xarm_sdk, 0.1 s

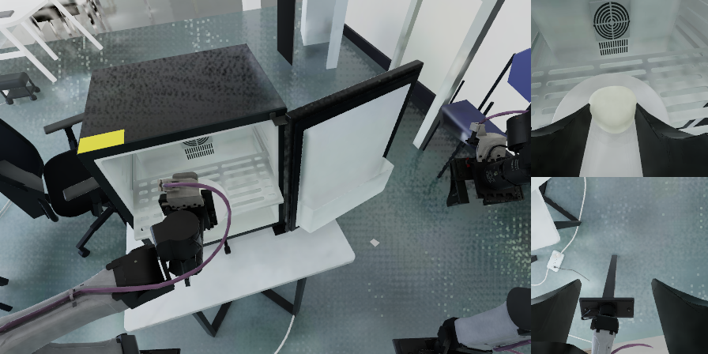R 277 -449 299, 47 1 -88, 0 -100 -1, 87. L 280 207 348, 99 10 -6, 10 -99 -3, 50. Camera -112 43 861, 66 0 -75, -3 -100 -3
right.set_servo_cartesian([276.7, -448.9, 299.5, -179.5, -28.1, -0.3])
right.set_gripper_position(850)
left.set_servo_cartesian([280.4, 207.2, 348.5, -152.1, -86.4, -22.1])
left.set_gripper_position(484)

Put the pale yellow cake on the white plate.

right.set_servo_cartesian([276.8, -448.8, 299.6, -179.5, -28.1, -0.4])
left.set_servo_cartesian([278.0, 210.9, 348.7, -164.7, -86.9, -8.9])
left.set_gripper_position(473)
